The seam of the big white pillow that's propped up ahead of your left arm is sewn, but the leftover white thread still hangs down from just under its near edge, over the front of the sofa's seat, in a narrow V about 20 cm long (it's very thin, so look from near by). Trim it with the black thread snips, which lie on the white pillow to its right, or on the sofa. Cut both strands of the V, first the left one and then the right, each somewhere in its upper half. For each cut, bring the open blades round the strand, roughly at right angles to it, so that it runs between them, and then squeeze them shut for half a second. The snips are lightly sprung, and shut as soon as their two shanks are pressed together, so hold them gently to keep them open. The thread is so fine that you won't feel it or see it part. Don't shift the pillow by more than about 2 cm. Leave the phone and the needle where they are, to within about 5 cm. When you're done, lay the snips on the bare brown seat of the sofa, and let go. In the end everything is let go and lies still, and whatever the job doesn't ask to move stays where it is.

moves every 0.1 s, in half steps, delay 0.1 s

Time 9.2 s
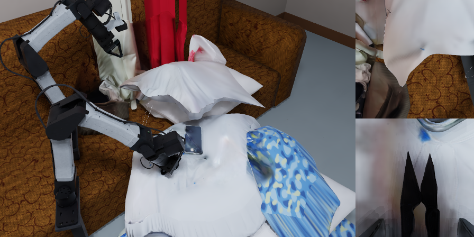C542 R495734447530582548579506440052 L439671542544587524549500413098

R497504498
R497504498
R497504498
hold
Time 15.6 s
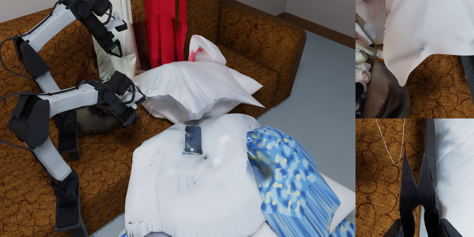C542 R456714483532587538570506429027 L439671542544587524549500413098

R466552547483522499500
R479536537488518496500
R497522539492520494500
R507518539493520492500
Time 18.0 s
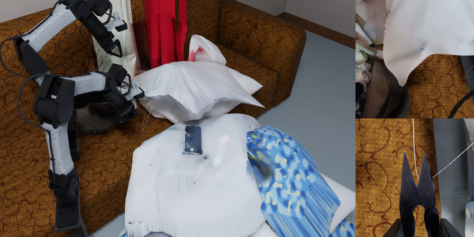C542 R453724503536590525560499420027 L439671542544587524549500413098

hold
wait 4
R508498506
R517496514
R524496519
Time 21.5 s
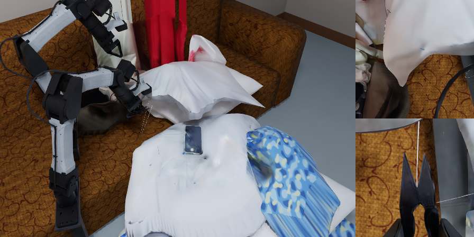C542 R460724509535590525560499420027 L439671542544587524549500413098

R498500499501498498490
R498500499500500500494
hold
hold
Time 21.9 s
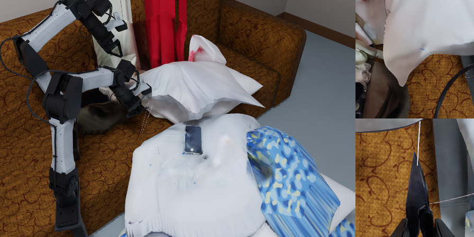C542 R460724509535590525560499420019 L439671542544587524549500413098

hold
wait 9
R500498500501500498508
R500498500501500498508
R502498501501500498505
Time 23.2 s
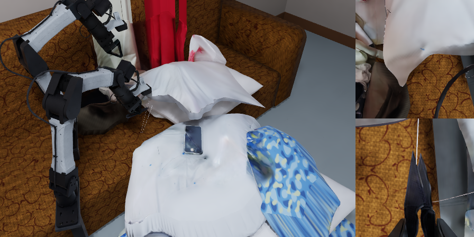C542 R459725508535591524560498420026 L439671542544587524549500413098

R503492502
R503492502
R502492504
R491492495
R481490485
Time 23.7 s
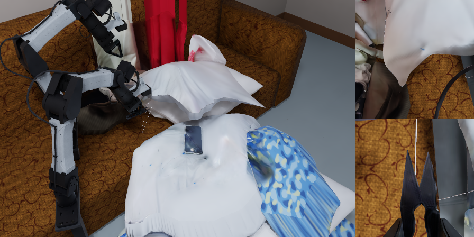C542 R459725508535590525560498420027 L439671542544587524549500413098

R479490465
R479488455
R491490450
R503492454
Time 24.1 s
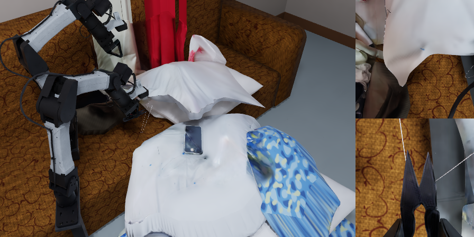C542 R456723501535590525560499420027 L439671542544587524549500413098

R510494462
R520498475
R521502486
R521502493
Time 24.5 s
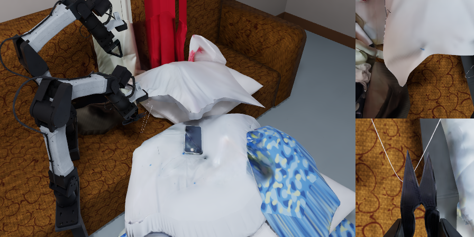C542 R459722496536590525558499419027 L439671542544587524549500413098

R517502495
R514504501
R514504508
R514504514
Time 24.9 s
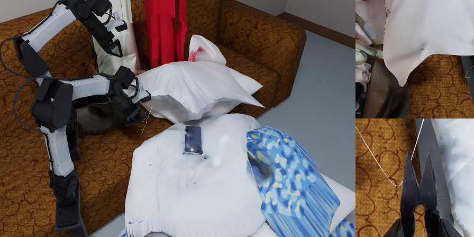C542 R461722495536590525559499419027 L439671542544587524549500413098

R515504517
R515504517
R514504518
R512506517
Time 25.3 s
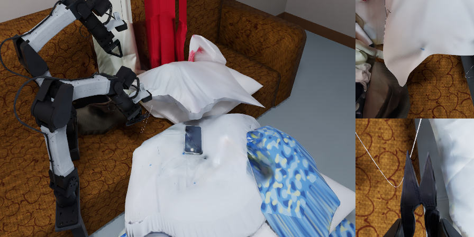C542 R461722495536590525559499419027 L439671542544587524549500413098

R509504517
R510504516
R510504516
R509504512
R504504508
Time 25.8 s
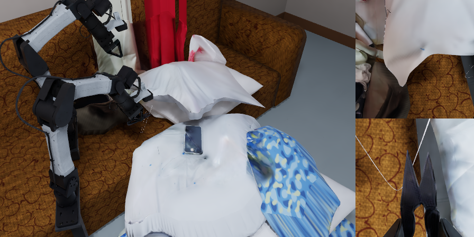C542 R462722497536590525560499420027 L439671542544587524549500413098

R502500504
hold
hold
hold
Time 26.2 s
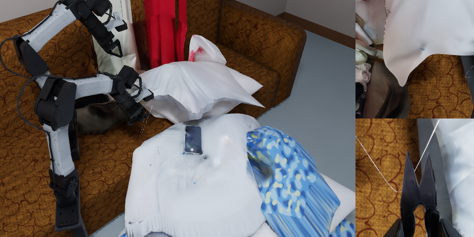C542 R463722497536590526561499420027 L439671542544587524549500413098

hold
hold
R498502499500500500490
R500502500500500500490
R498502499500500500494
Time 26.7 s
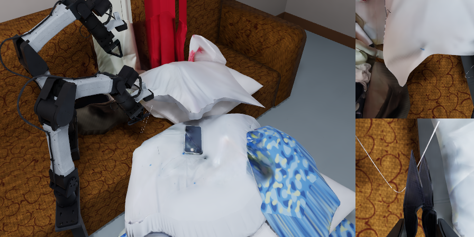C542 R463722497536590526561499420019 L439671542544587524549500413098

hold
hold
hold
hold
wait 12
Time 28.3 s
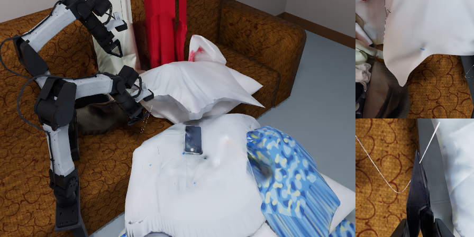C542 R463723497536590526561499420019 L439671542544587524549500413098

hold
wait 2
R483498486
R465496473
R443504465
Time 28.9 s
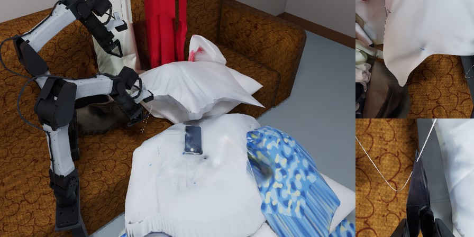C542 R461725495534591524561498421019 L439671542544587524549500413098

R430502473505500497500
R438502485508502493500
R459522506508504493500
R477538525509506492500
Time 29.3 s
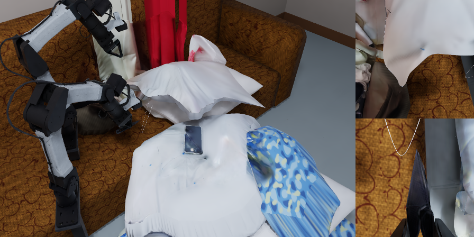C542 R449729490532591525564499423019 L439671542544587524549500413098

R483552540510506490500
R491542534506506492500
R496550538506508492500
R499552543506508492500
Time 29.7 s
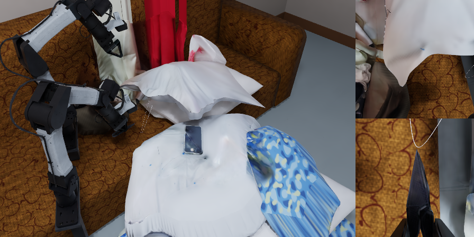C542 R445736495533590528564500423019 L439671542544587524549500413098

R493566551505506491500
R494552536503506492500
R496552538506506492500
R498552542507506491500
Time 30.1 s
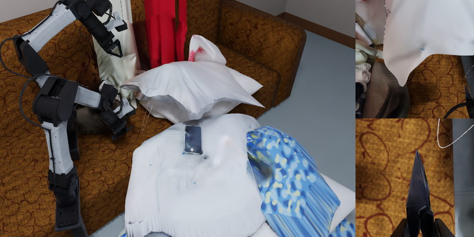C542 R443746501534589529565500424019 L439671542544587524549500413098

R494568549506504492500
R494554536503504492500
R499552537506504492500
R501552541507506491500
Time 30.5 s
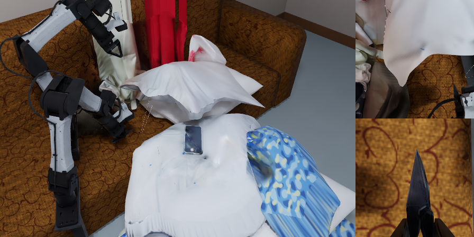C542 R440756506535589530566499425019 L439671542544587524549500413098

R498568544507504491500
R500552536506504492500
R504540537509506492500
R510530539512506491500
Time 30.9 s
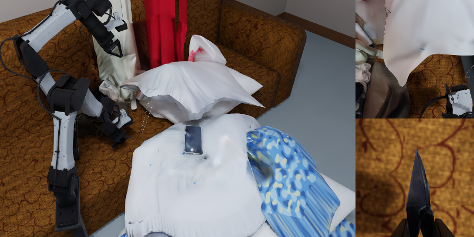C542 R438767508535589529566499425019 L439671542544587524549500413098

R508536535509506492500
R508534532506504492500
R508522532508504493500
R510514533509504492500
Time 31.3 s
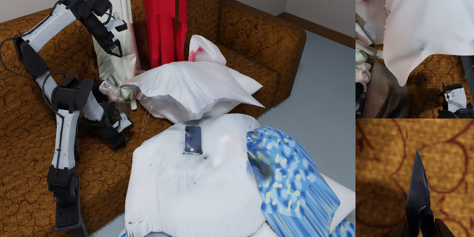C542 R438774509536589530566499425019 L439671542544587524549500413098

R511512529508506493500
R509512525506506492500
R508514522505506494500
R508514522505504494500
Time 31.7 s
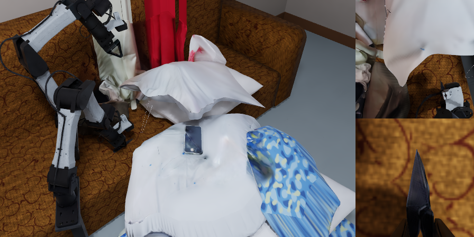C542 R438777511536588531566499425019 L439671542544587524549500413098

R510514520505504494500
R510508520505504494500
R508502519504504495500
R508498519504504495500
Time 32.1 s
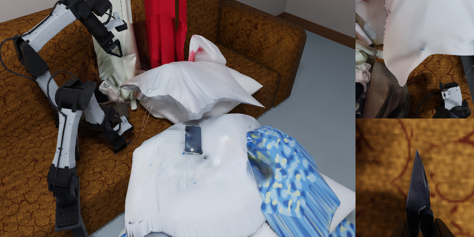C542 R438779511536587532566500425019 L439671542544587524549500413098

R509498517502504494500
R509498517502504494500
R508500516502504494500
R507500511501504496500
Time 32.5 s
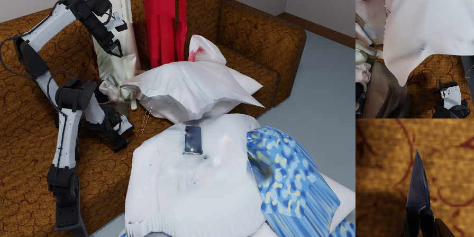C542 R439778513538587533566500425019 L439671542544587524549500413098

R503502502
hold
hold
hold
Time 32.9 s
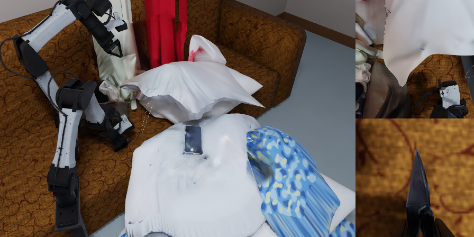C542 R439778513539586532565499424019 L439671542544587524549500413098

R498506499
R498512499
R498514499
R499514502
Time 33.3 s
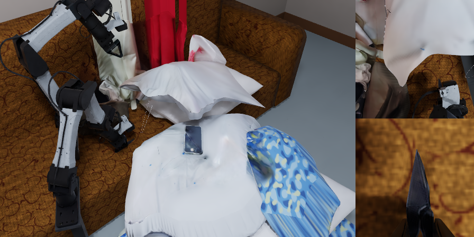C542 R439780513539587531564498424019 L439671542544587524549500413098

R501514506
R499510507
R501510506
R501510506
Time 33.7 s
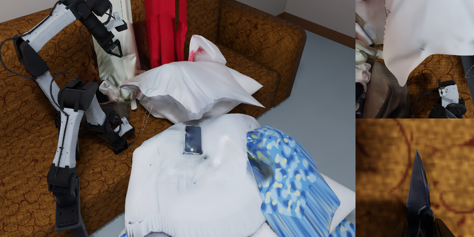C542 R439782513539587531564498424019 L439671542544587524549500413098

R501512506
R499516504
R500518503
R498518499
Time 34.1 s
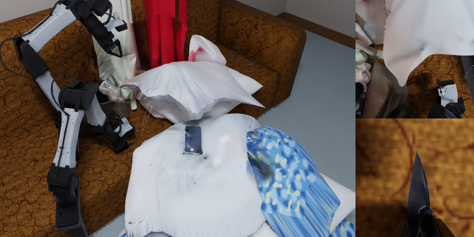C542 R440783514540586532564499423019 L439671542544587524549500413098

R500500500500500500500
R500500500500500500500
hold
hold
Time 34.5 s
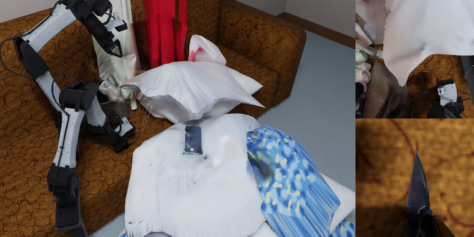C542 R440783515541585533564499423019 L439671542544587524549500413098

R498500499500500500527
R498502499500500500527
R498500499500500500515
R500502497
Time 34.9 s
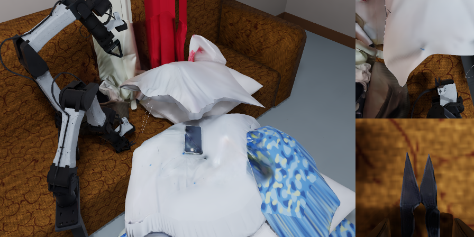C542 R440783515541585533564499423045 L439671542544587524549500413098

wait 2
R500480497
R500458497
R495428493
R492398491
R489392489
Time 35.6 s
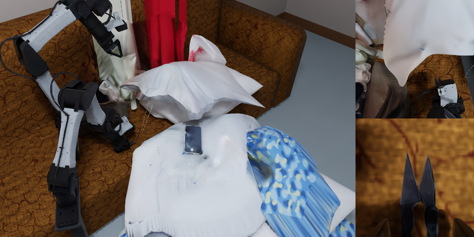C542 R440777515541585534564500423045 L439671542544587524549500413098

R488410480
R488454470490500503500
R490484464488500503500
R493496467490500503500
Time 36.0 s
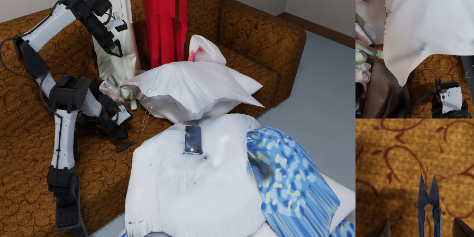C542 R439767516541584536564501423045 L439671542544587524549500413098

R494492475493500502500
R495490478
R496488482
R497488488
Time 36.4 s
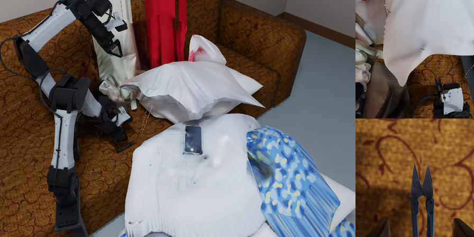C542 R438768514541585533564499423045 L439671542544587524549500413098

R498488493
R498494499
hold
hold
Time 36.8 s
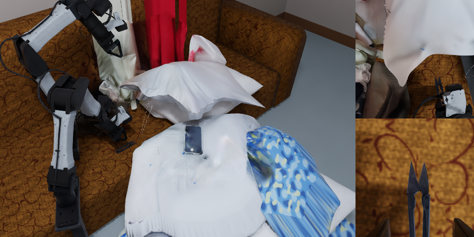C542 R438766513541585533564499423045 L439671542544587524549500413098

hold
hold
hold
hold
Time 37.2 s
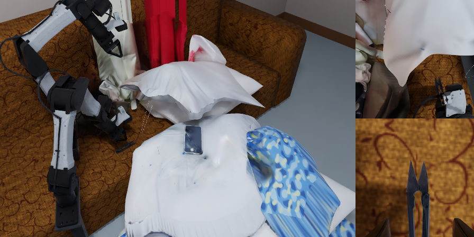C542 R438766513541585533564499423045 L439671542544587524549500413098

hold
hold
hold
hold
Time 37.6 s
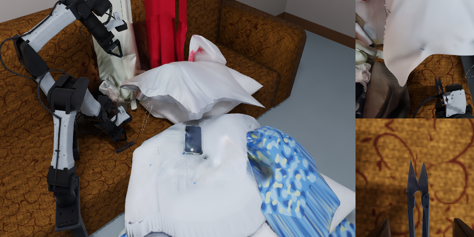C542 R438766513541585533564499423045 L439671542544587524549500413098

hold
hold
hold
hold
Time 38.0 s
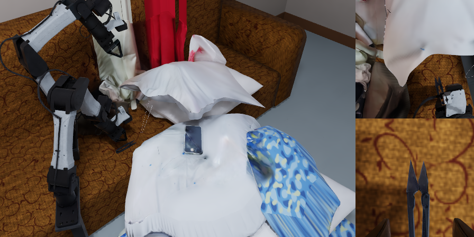C542 R438766513541585533564499423045 L439671542544587524549500413098

done
